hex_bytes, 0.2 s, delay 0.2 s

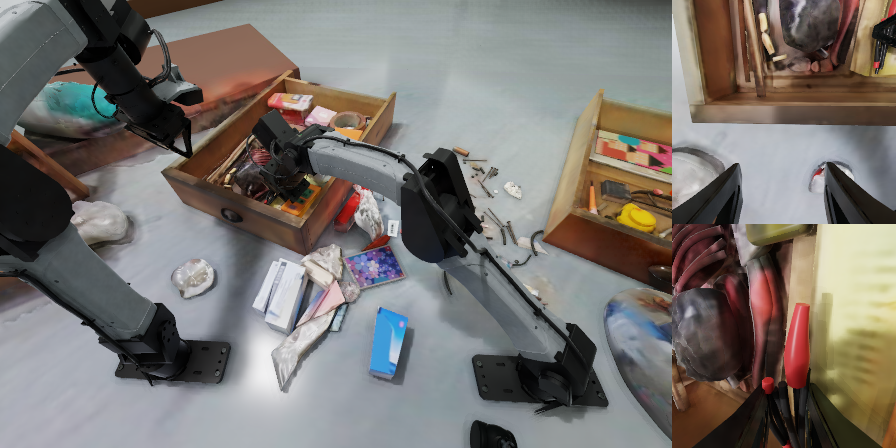R -170 496 485, -46 81 37, 70 58 -41, 25. L -330 328 446, 0 98 20, 89 9 -44, 51. Camera 557, -3 80 60, 100 4 0

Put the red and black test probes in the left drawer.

8017F78098097FE803C8D800800800800800800791
